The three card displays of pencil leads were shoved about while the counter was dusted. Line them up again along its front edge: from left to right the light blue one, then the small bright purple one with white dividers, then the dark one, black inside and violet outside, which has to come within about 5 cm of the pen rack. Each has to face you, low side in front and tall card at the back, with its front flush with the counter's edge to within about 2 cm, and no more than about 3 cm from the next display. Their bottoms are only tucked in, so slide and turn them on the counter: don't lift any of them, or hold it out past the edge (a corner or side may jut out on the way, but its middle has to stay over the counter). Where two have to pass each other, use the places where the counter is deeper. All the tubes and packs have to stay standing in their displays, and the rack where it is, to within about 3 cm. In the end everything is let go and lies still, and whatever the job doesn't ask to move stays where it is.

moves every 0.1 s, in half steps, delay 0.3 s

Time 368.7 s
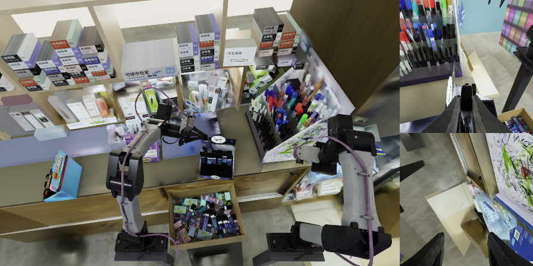C556 R599686338503598521525479595040 L498694377597522491490501400011

L500492497
L500492497
L499492498
L499494498
hold
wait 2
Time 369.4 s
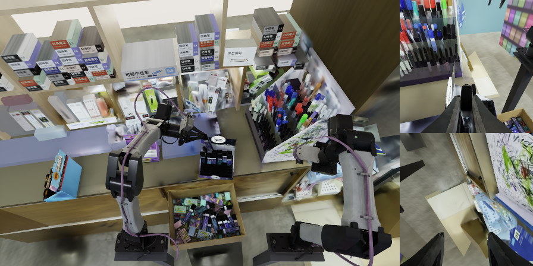C556 R599686338503598521525479595040 L498693376597522491491500400011

hold
L500502500
L499504498
L498506497
L496508495
L494510495500500503500
L491508494
L492508496501500504500
L492508499499500506500
L497506500501500512500
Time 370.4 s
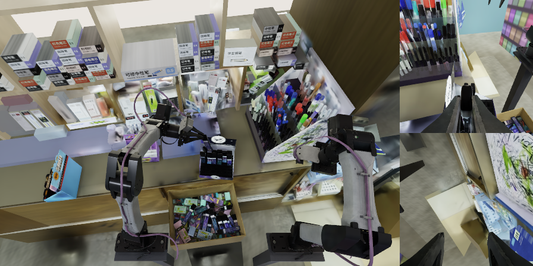C556 R599686338503598521525479595040 L497694376597522491491500400011

L502504503502500516500
L509506508503498520500
L515514506502498523500
L519522506500498527500
L524524502500498527500
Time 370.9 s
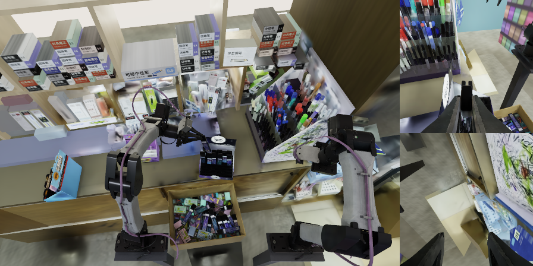C556 R599686338503598521525479595040 L496693375596525491490501400011

L524524505503498528500
L520528507500498527500
L514524509501498522500
L514526509500498520500
L516534508500498520500
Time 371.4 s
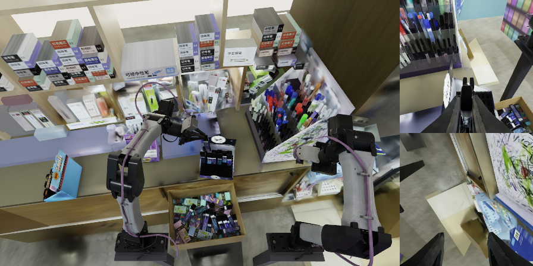C556 R599686338503598521525479595040 L499692375593536492490502401011

L516532508499498518500
L516532511501498514500
L512538513500498513500
L510544513498498511500
L508548514498498511500
